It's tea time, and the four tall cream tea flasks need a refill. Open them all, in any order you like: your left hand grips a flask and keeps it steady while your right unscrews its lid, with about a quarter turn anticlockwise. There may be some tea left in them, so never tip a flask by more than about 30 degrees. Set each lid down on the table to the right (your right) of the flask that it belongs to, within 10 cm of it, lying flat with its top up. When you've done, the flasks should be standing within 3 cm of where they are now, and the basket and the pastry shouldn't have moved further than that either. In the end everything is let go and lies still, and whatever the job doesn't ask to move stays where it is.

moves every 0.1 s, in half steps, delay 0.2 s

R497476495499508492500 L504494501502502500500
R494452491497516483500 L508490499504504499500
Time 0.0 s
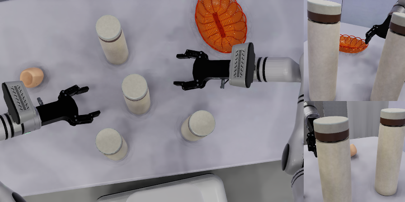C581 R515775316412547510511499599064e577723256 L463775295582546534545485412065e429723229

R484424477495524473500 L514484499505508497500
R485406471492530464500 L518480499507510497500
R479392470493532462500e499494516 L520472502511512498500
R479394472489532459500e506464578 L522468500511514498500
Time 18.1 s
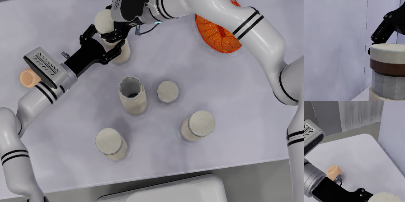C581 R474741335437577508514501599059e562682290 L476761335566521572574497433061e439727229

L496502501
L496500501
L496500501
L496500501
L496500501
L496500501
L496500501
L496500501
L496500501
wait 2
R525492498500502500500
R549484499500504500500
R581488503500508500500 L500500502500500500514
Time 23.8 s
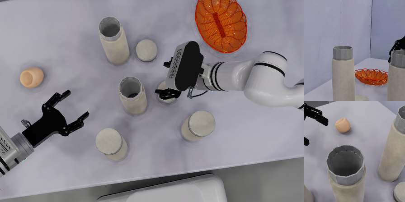C581 R506758304447584514528501596063e597696274 L456760289573523564566498425063e424726195

R452424410501486486500 L501498409500506502500
R438436407502484488500 L514498415500506502500
R422454404502484490500 L532500425
R418468405501486492500e354470528 L543500435
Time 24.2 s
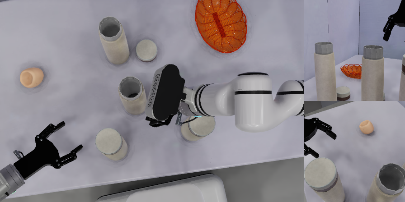C581 R499741286454589509522502597063e585685284 L454760270576525560562498422063e425724184

R435480425503488494500e382482511 L539500452498502500500
R453486445503490496500 L529500467
R478494476 L515498484
R494498491 L507500495
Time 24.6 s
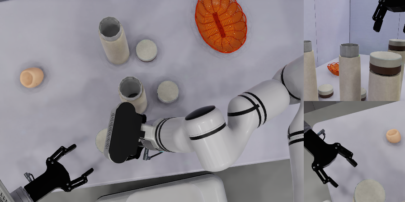C581 R485735270457590506515501599063e562679290 L460760259577526558561498421063e431723175

hold
hold
hold
hold
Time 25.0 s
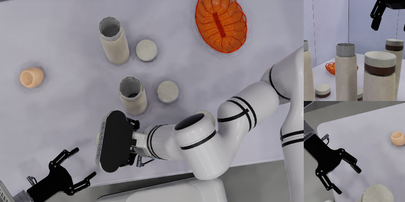C581 R482734267458591506513500599063e557678290 L462760257577526558561497421063e433722173

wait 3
R493514503 L516500513
R487528504 L534502527
R489520502 L525500519
R496506499 L507500507
hold
hold
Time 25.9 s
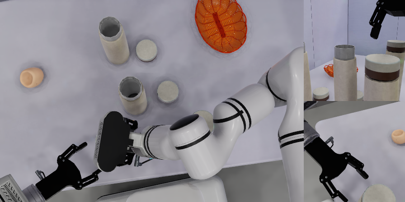C581 R481738267459591506513500599063e557680289 L467760260577525558561498420063e435724174

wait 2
R494506501500496502500 L509500508
R491514502500492502500 L519500516
R487526504498490502500 L534500525
R481534503498488502500 L541500532500498502500
R481538503498492500500 L537498529
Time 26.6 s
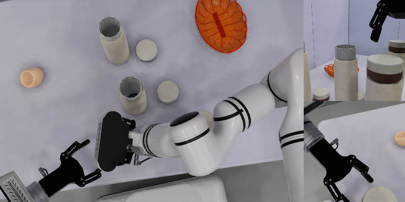C581 R480740268458590504509500600063e557682289 L469761263577526558561497421063e437725175

R482536501 L531498522
R486528501 L521502516e494498499
R488522500 L518500513e486496497
R492514501 L505500505502500500460
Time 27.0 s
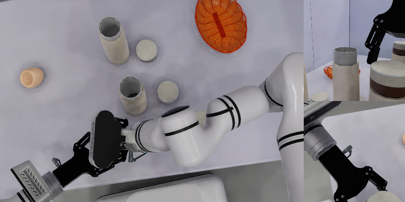C581 R476747268458591501504500600063e557686288 L476761268576526559562498421063e440726176

R494508499 L500498500502502500460
R498504502 L498498500500502500460
L498498500500500500460
L498498498500500500460
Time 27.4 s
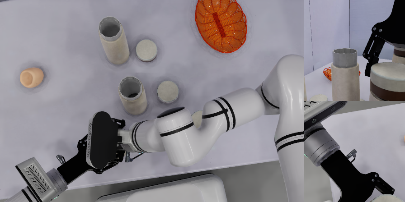C581 R475750268458591501504500600063e557688287 L478761269577526559561498421061e439726176

L498500498
R500500502500498500494 L500498500
R502500502500498500494 L500498500
R502500500500490500487 L498500498
R502500498500480500487 L498500498
